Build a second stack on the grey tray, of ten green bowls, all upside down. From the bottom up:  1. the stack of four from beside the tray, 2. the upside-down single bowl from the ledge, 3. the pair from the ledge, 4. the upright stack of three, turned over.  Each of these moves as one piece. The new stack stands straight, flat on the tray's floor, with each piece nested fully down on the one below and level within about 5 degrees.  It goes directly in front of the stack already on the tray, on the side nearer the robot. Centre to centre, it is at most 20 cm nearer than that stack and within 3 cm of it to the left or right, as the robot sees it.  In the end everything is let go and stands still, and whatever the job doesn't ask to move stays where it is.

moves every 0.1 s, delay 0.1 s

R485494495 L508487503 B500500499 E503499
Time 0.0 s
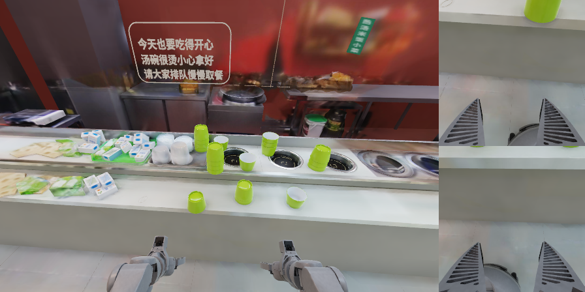C533 R559719344500588548600501499119e547609227 L443715348499587549600500501119e434610230 E500533

R469488490 L516474505
R450482481505492502500 L526457509503502499500
R442478477509486504500 L531448510506504499500
R445480474513480505500 L533444510510507499500
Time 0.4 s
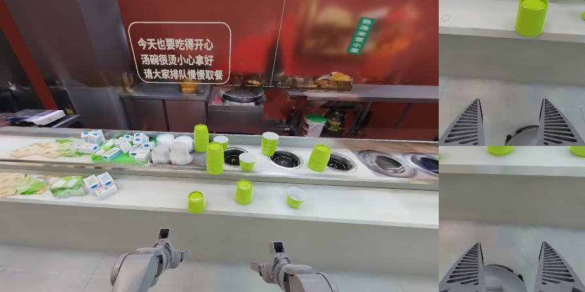C533 R538710339488582556599505513119e548606216 L454697352503584554600498497119e435609227 E500533

R448481476516477505500 L533444509513509498500
R451481475516475504500 L531444508515510498500
R449481476516475505500 L531444509515510498500
R449481477517475505500 L532444509515510498500
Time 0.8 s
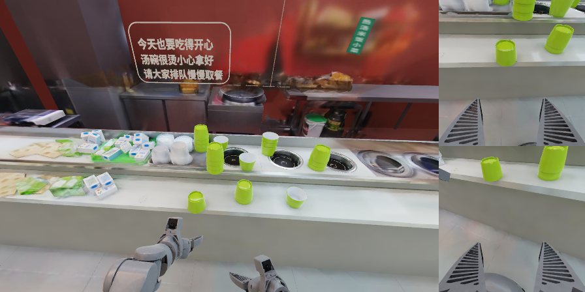C533 R515701331461565565588505548119e559602203 L468674357515570569598497482119e432607220 E500533

R448481477517475505500 L532443510516511498500
R449480478514479504500 L533444509515511498500
R449479481511484503500 L533444509515510499500
R459482487506491502500 L530448509511507499500
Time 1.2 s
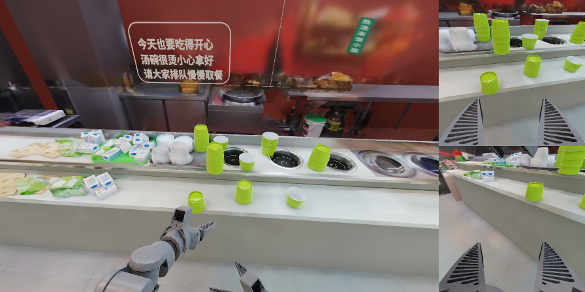C533 R496694323441551563573500569119e565601201 L481654361526555579595499469119e428606217 E500533

R469487491502497501500 L527452508507504499500
R483492496 L520462508503502500500
R494498496 L514471508
R500501498 L507483505
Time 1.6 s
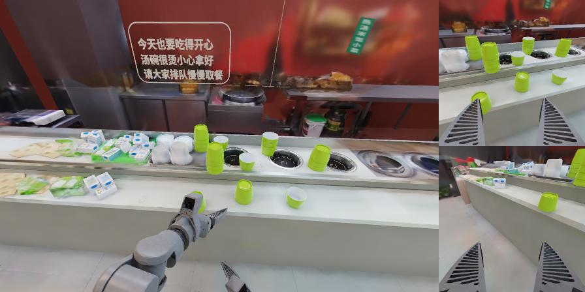C533 R488690321439549562571499571119e564601200 L490638363530551581594500465119e429607220 E500533

R500502498 L501492503
R500501498 L499498501
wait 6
B505500500
B510501499
B515501499
B519502500
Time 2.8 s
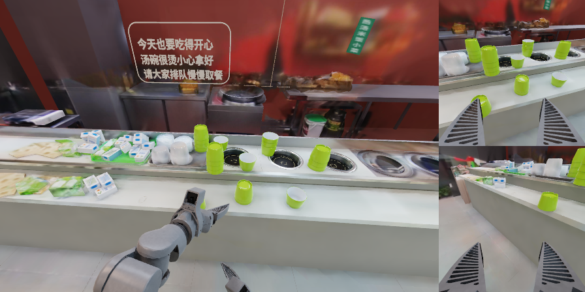C532 R493690320439549562571499571119e570600200 L495637363529551581594500466119e435608221 E500533

B520502500
B521503500
B521503500
B522503500
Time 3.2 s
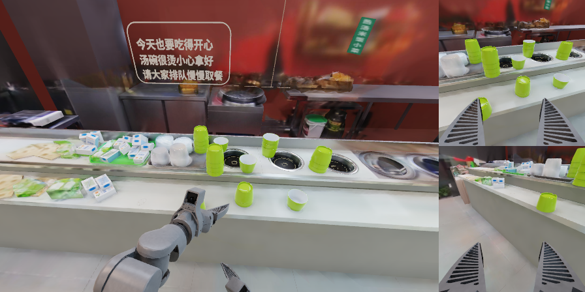C532 R490693322439549562571499571119e567603202 L492640365529551581594500466119e432610224 E500533

B522503500
B522503500
B522503500
B522503500
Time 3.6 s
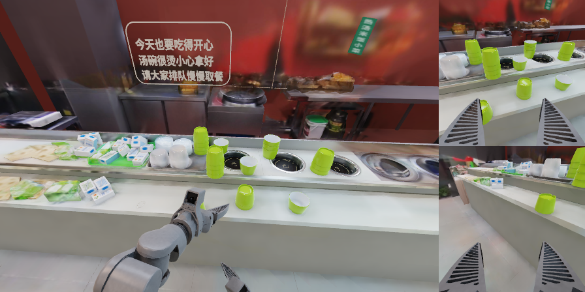C533 R493687320438549561570499571119e570597200 L494634363529551581594500467119e436604221 E500533

B522503500
B522503500
B522504500
B522504500
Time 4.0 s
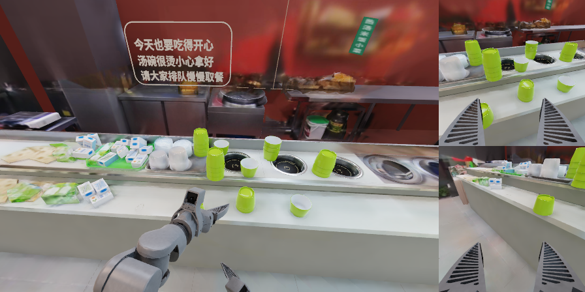C533 R493691322439549562571499571119e569601201 L495638365529551581594500466119e435608223 E500533

B522504500
B521503500
B521503500
B521503500
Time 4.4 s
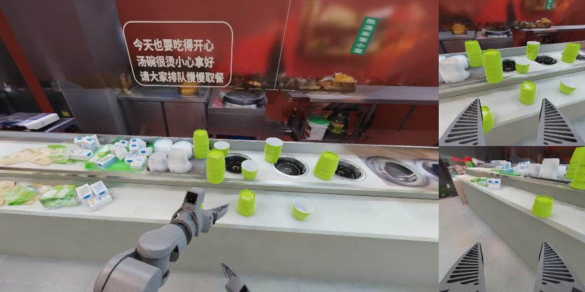C533 R491690322439549562571499571119e567600202 L493637365529551581594500466119e433607224 E500533

B522503500
B522503500
B522503500
B522504500
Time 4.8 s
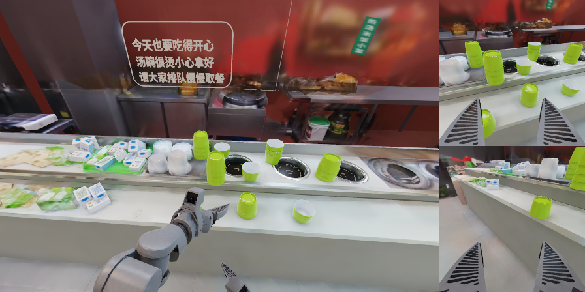C532 R486689324439549562571499571119e562600203 L488636367529551581594500466119e428607225 E500533

B522504500
B522504500
B522503500
B522503500
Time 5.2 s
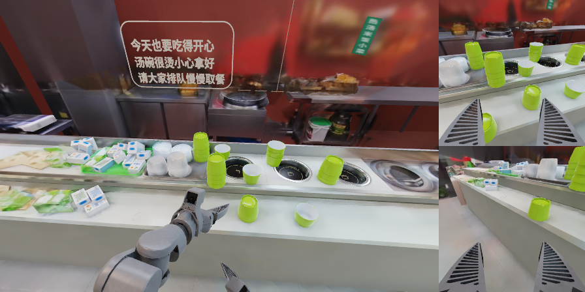C533 R495688320437549560569499572119e575598201 L497635363528551582595500468119e440605220 E500533

B522503500
B522503500
B522503500
B522503500
